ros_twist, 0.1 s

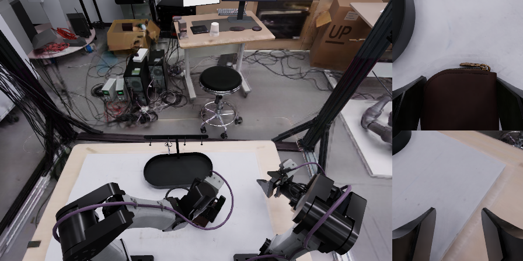R 293 -283 61, 80 57 -20, 58 -82 -1, 55. L 213 -55 24, 58 -48 -66, -64 -77 -1, 78. Camera -92 -13 809, 65 0 -76, -1 -100 -1

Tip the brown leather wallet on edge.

right_twist: {linear: {x: 0.000, y: 0.000, z: 0.000}, angular: {x: 0.00, y: 0.00, z: 0.00}}
right_gripper: {position: 0.056}
left_twist: {linear: {x: 0.000, y: 0.003, z: 0.011}, angular: {x: 0.02, y: -0.04, z: 0.01}}
left_gripper: {position: 0.087}
